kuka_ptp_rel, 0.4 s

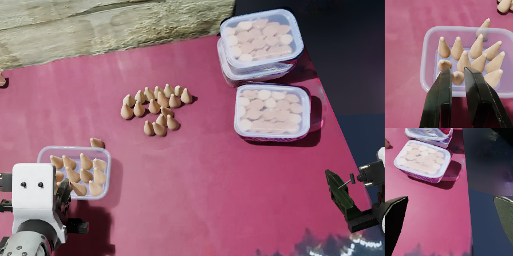R joints -27 -7 -21 -33 -49 69 79, 306 -205 144, 77 23 -60, 29 -96 1, 82. L joints -9 41 -9 -18 -53 37 26, 301 195 43, 78 -1 -63, -1 -100 1, 13. Camera 115 3 746, 37 1 -93, 2 -100 0

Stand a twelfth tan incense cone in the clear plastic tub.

L: PTP_REL {A1 -0.33, A2 1.05, A3 1.89, A4 -2.94, A5 -3.07, A6 3.29, A7 2.08}
L: GRIP(12.1)
